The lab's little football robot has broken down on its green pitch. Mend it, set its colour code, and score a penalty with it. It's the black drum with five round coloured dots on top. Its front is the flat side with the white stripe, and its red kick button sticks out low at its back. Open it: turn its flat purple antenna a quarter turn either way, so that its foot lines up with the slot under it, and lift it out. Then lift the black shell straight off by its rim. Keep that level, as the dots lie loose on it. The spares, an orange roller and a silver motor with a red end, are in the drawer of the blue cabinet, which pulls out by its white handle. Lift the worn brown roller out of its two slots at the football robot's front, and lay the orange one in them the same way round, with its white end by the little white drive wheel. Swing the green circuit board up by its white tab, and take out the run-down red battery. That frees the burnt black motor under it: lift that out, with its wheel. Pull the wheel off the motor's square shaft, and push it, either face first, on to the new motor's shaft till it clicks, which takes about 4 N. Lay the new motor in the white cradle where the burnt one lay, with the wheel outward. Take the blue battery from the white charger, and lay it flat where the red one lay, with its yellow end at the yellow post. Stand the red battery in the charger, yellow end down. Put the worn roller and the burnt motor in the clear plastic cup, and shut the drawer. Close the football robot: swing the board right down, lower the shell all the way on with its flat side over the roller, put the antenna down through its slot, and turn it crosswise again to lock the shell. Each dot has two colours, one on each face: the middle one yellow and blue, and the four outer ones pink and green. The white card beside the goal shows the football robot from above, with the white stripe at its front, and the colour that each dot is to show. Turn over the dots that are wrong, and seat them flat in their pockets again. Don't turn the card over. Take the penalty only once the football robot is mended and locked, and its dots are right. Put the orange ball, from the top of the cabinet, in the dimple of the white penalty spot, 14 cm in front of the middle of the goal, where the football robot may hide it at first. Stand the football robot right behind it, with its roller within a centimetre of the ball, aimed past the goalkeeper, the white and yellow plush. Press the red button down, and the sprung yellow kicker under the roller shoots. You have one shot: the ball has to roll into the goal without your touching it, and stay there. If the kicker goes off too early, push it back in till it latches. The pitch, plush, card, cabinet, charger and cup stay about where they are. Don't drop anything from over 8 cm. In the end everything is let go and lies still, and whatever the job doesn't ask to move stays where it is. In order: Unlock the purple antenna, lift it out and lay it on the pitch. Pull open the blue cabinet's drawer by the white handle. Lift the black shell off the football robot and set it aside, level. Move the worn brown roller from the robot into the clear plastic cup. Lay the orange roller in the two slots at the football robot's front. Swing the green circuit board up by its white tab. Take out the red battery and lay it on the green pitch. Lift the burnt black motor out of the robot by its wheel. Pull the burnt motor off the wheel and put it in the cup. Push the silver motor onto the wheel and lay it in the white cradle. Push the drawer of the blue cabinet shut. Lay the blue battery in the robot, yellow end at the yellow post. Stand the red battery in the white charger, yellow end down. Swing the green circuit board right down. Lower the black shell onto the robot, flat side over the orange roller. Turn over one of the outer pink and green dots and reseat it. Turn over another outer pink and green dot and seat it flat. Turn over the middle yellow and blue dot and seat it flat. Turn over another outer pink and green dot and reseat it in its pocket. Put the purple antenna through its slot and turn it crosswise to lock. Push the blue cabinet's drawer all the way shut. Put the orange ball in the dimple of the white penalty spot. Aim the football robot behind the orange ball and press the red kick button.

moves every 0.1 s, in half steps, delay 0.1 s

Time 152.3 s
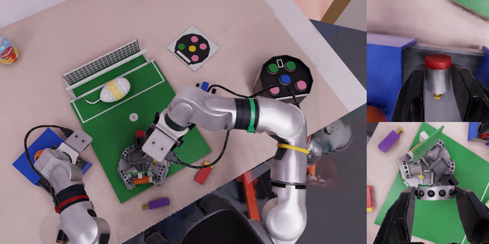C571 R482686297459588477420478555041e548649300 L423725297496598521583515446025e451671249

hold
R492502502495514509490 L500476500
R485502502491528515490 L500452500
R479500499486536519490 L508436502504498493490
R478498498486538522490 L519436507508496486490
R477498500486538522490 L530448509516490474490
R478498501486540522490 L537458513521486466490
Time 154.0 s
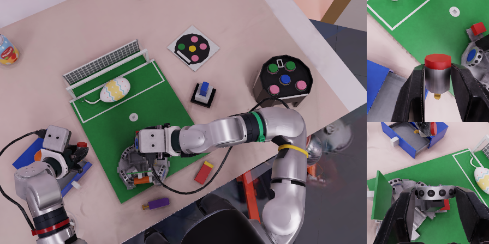C571 R471690301420559512500480598041e552662302 L436701301534573559594477475025e444670236

R477486502489538526490 L540452515529484461490
R479488504489538526490 L540448515530484460490
R478490501486538527490 L538448514531484461490
R480490502488540528490 L540448515531484461490
R480490502489540526490 L538446514531484461490
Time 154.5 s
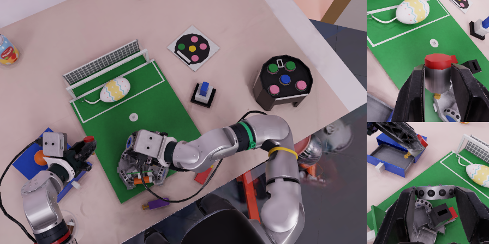C571 R466690301417547531531491595041e547672301 L442695304540551576588455483025e444677232

R480490502489540526490 L537444513531484461490
R488494504494526517490e473538486 L532446508530484462490
R495496504498512508490 L531446507530482462490
R501492506 L527450505528484466490
R498490499 L524454503525486471490
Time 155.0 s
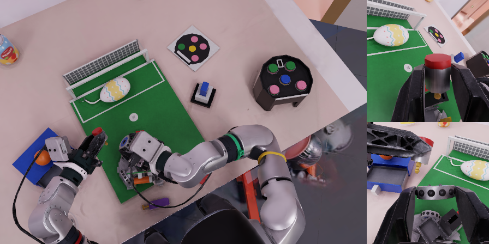C571 R464690302420540545550502586041e542680299 L449687307539524589574435485025e449689232

R498490496 L516464501521488478490
R498492496 L513476498514494485490e512520491
R498492496 L511482497512494488490e507516485
R498494496 L513480498512496488490
R499496497 L521480501514496485490
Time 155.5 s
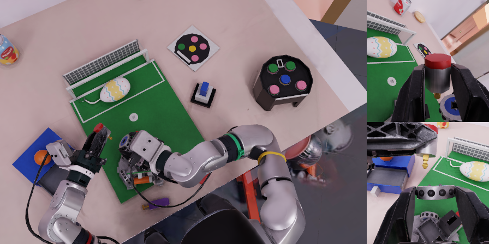C571 R463689302420539546550502586041e541680299 L451682308533510594566427484025e454696233

L519478500513496487490
Re498510496 L517480499513494487490
Re498512496 L513482498511496490490
L509488496507498493490
R501502503 L507492497
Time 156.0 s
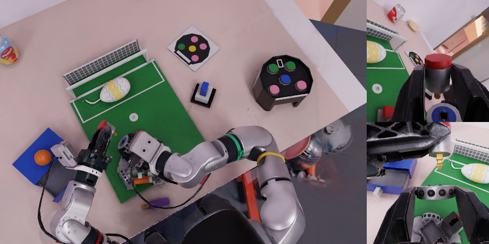C571 R463688302419538545550502587041e541681299 L454679309530501596561423482025e458699234

L508496495
L508496495
L508496495
L507496497
L504498498
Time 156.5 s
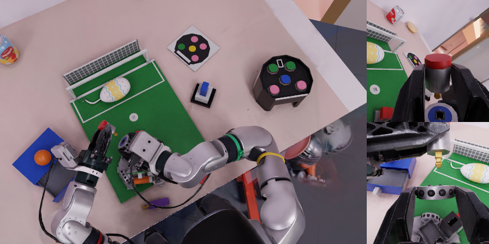C571 R463688302420539545550502587041e541681298 L454678308530499596560422481025e459700234

L503500499
hold
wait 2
L502504497497500501490
L504508490496500500490
L507510488494498499490
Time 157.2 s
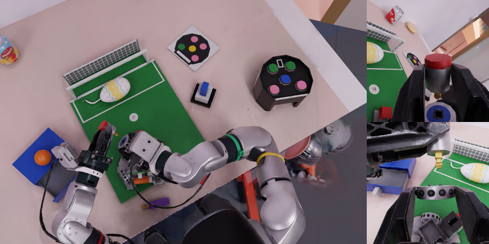C571 R463688302420539545550502587041e541681298 L455679308529500596560422481025e459700233

L505506491
L507504493
L509506494
L509506494
L507502497
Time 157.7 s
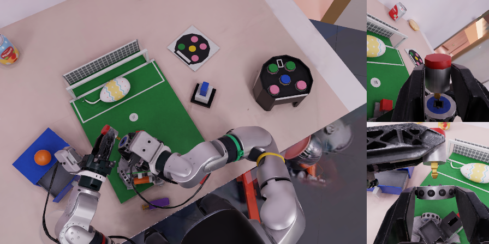C571 R463688302420539545550502587041e541681298 L456680306528502596559421484025e461702232

hold
hold
hold
L504506498
L508508495497502501490
L510510495
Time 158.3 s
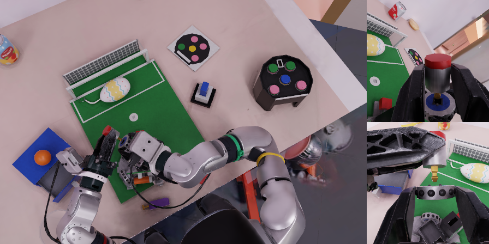C571 R463688302420539545550502587041e541681298 L457681305528502596559421484025e461702232

L513510494
L513512494
L513510494
L510510495
R498496503 L512512496
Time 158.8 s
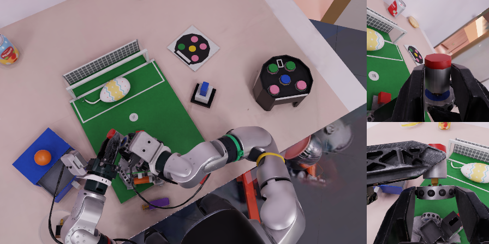C571 R463689302420539545550502587041e541681298 L459683304528502596559421484025e463704230

R494492506 L515514495
R492490509 L518514494
R495490509 L515510495
R497492505 L511508497
R499492506 L513508498
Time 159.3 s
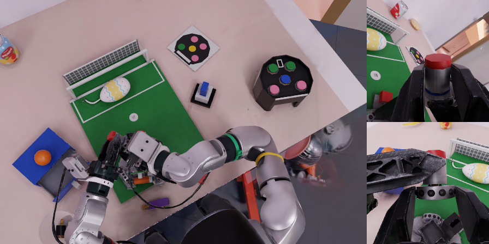C571 R462689302420540544549502587041e540681298 L459683303526501597559421485025e465705229

R499492506 L513508498
R499492506 L513506498
R499490506 L513506498
R500490504 L513506498
R500492504 L513506498
R500490504 L511506497
R499490506 L511506497
R505496503 L507502500
R509500501 L503498502
R508498502 L503498502498504499514
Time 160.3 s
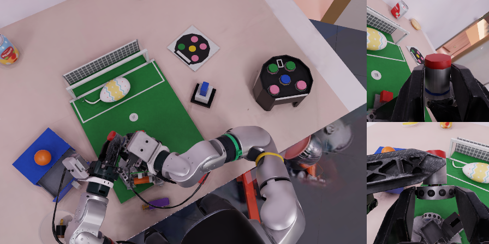C571 R463689301420540544549502587041e540681298 L459684303526502596560421485025e464705229

R503496502 L501496503498502499510
L499498502498500499508
L492498505
L492498502
L492498502
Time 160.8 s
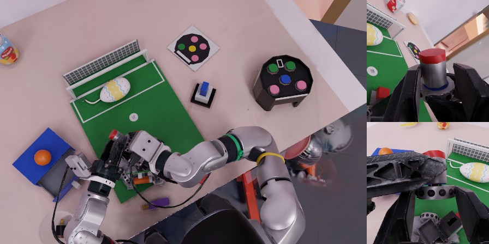C571 R463689302420539546550502586041e541681298 L461684303530503595559421484033e464705230

L492498502
L493498503
L489498477
L484498450
L479514447494494506500
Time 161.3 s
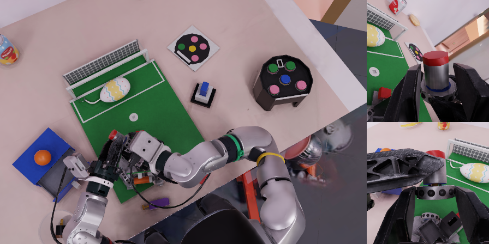C571 R463688302420539546550502586041e541681298 L459684302529504596559420485033e464705229

L479530459486488510500
R506504501501486494490 L477552481477480514500
R512508503504472486490 L475562494472476515500e503506476
R517512503504462479490 L473568502468474518500e506506483
R512512496502458478490 L475570503467474520500
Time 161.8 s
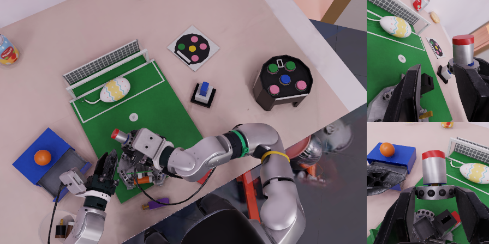C571 R465689303418542539542498591041e545679300 L454693296517519597566425503033e464706222

R514514499502458478490 L472566499470474519500
R516514501502458478490 L472566497468472518500
R517512506502460478490 L470560491470470519500
R516512505502460478490 L470556488469472521500
R519516507503460476490 L469552481470472522500
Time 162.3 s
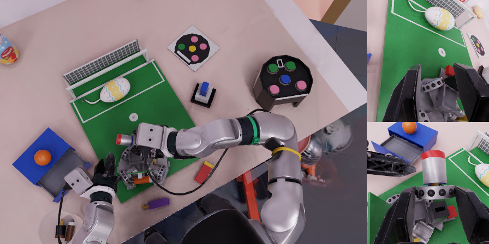C571 R468691303417554513510492599041e550670302 L449706295494542591571438533033e466708222

R521518508503462476490 L469550478470470522500
R521518511503462476490 L469544474473470521500
R521518511503462476490 L466538472472468523500
R520516513505462477490 L466532467472468523500
R520514513505462477490 L470528465475468522500
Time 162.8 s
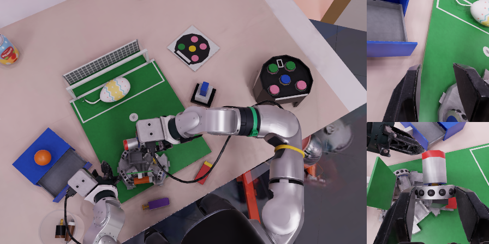C571 R472694302427567489477491597041e550663302 L442715291468557576569459559033e470709222

R520514513505462477490 L470522461475468522500
R521514511505462477490 L470518458476468523500
R521514511504462479490 L471512456476468523500
R520512513504462479490 L473508453478466524500
R520512513504462479490 L474504451478466524500
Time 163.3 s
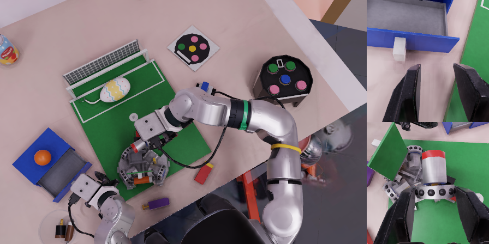C571 R476697303445578471447494585041e545660302 L436719283444562556559482579033e473710223

R522510514505462477490 L474504451478466524500
R519528512505466480490 L483502466485478517500
R514540508504468482490 L493502481492488509500
R510534506503480488490 L498502492496496502500
R506532506501492494490 L500502496
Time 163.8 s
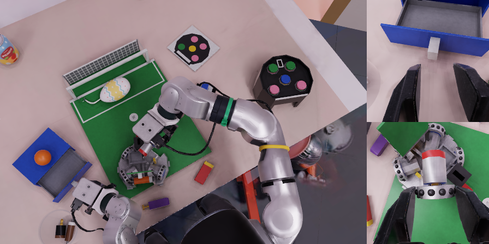C571 R478702304466586461425500566041e538660301 L432719277429559539546497589033e475711223

R502528504 L500502496
R498528499 L500502496
R496524500 Le513502506
R496520500 Le515502507
R496518500
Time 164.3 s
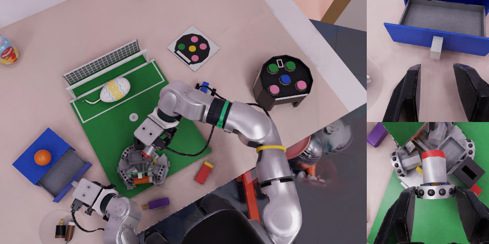C571 R479708303469587461423502564041e536663301 L433719276429560537545498589033e476711223

R499516502
R499516502
R497514501
R497508501
R499504502
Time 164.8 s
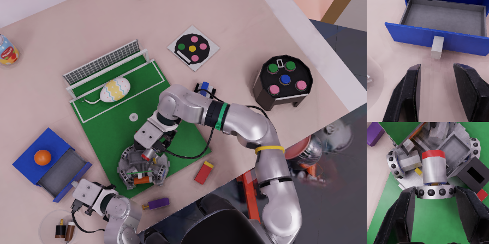C571 R478712303469587461423501564041e536665301 L432719276429559537545498589033e477711224

R501502503
hold
R500500504
R500500504
hold
hold
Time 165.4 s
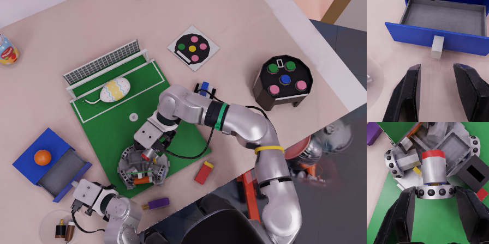C571 R478712303469587461424501564041e535665301 L432719276429559537545498589033e477711224

hold
hold
R502510501499502502490
R502518501498504503490
R504522500497506505490
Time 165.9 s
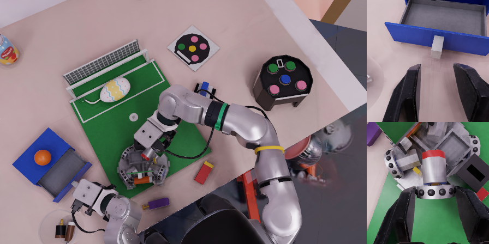C571 R478713303468586461424502565041e535666301 L432719276429559537545498589033e477711224

R504516500498504503490
R503514499
R499514497
R501518498
R502520501
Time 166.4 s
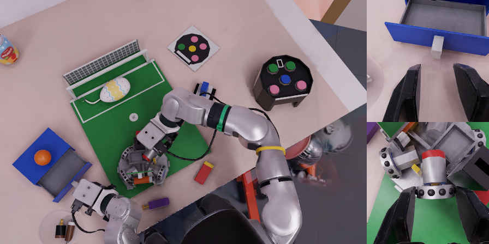C571 R479716303466585460426501567041e537668301 L432719276429559537545498589033e477711224

R502518501
R502512501
R502508501
R502506501
R503506499
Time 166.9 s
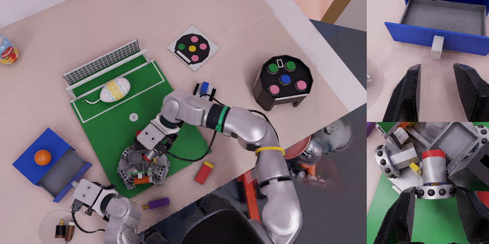C571 R479718303465585460426501567041e536669301 L432719276429559537545498589033e477711224

R503504499
R503504499
R502504501
hold
hold
